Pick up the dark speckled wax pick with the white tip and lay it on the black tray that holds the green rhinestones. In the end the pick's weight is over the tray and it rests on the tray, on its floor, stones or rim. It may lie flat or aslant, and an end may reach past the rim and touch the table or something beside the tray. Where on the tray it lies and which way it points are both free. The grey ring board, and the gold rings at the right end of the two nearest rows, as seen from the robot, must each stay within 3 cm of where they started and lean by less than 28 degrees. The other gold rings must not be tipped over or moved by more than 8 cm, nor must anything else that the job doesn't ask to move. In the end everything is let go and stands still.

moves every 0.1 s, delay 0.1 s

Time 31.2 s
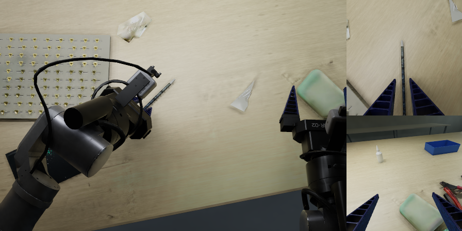C580 R572725309500527596600501499104e570685177 L485746303539582542572500431028e423686220

L500506499
L500504500
L500503500
L500503500
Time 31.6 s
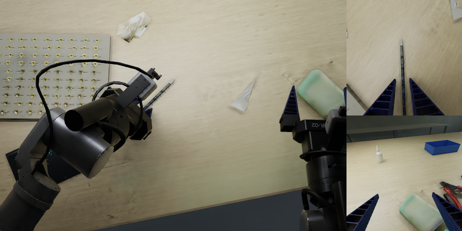C580 R572725309500527596600501499104e570685177 L485748303539582541572500431028e424686220

L501504500
L501504499
L500504500
L500504500
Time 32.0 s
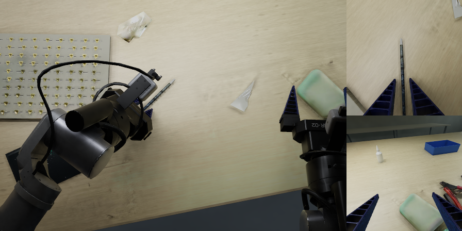C580 R572725309500527596600501499104e570685177 L485750303539582542572500431028e424687219

L501504500
L501503500
L500503500
L500504500
